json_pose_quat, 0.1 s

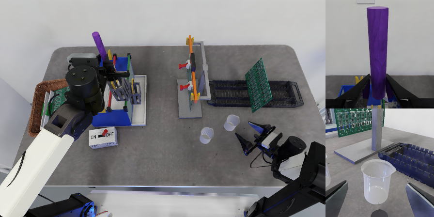R 334 -303 76, 74 65 -18, 66 -75 1, 74. L 404 205 413, 98 4 -20, 4 -100 1, 18. Camera -7 5 870, 47 4 -88, 4 -100 -2
{"right": {"position": [0.334, -0.303, 0.076], "rotation": [0.222, -0.717, -0.274, -0.601], "gripper": 0.074}, "left": {"position": [0.404, 0.205, 0.413], "rotation": [0.010, -0.773, -0.017, -0.634], "gripper": 0.018}}

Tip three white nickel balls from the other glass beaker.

{"right": {"position": [0.333, -0.303, 0.076]}, "left": {"position": [0.404, 0.212, 0.412], "rotation": [0.011, -0.771, -0.013, -0.636], "gripper": 0.000}}
